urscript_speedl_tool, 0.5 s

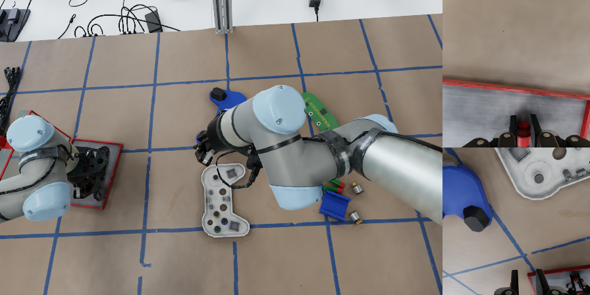R -87 658 312, -51 83 21, -38 0 -92, 21. L -401 804 265, -2 100 0, -1 0 -100, 16. Camera 823, -5 91 42, 100 6 0

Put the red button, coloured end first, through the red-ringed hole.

speedl(in_tool([0.000, 0.000, 0.002, 0.00, 0.00, 0.00]), a=5) # right
rq_move(195) # right
speedl(in_tool([-0.001, 0.000, -0.012, 0.00, 0.00, 0.00]), a=5) # left
rq_move(255) # left
